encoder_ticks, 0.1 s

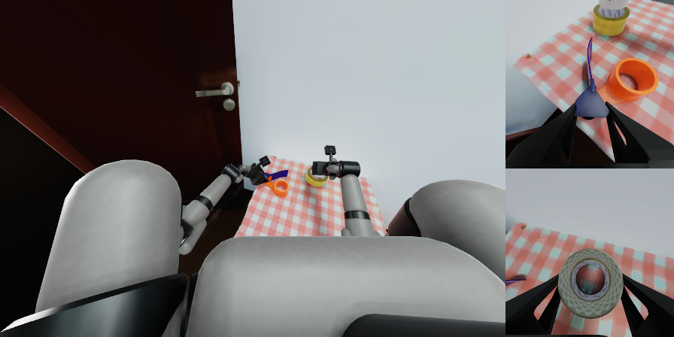R joints 6 12 11 -115 9 62 -4, 581 -300 87, 71 -6 -70, -9 -100 0, 79. L joints -10 20 -27 -92 -9 23 -50, 554 -10 45, 25 -72 -65, -95 -32 -1, 44. Torso joints 527. Base. Camera 63 61 623, 69 -1 -72, 0 -100 0
2113,2184,2174,744,2151,2753,2003,79,1932,2272,1740,999,1947,2313,1475,44,527,0,0,2048

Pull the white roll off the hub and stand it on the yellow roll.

2115,2184,2171,754,2149,2741,2003,65,1932,2272,1740,999,1947,2313,1475,25,527,0,0,2048
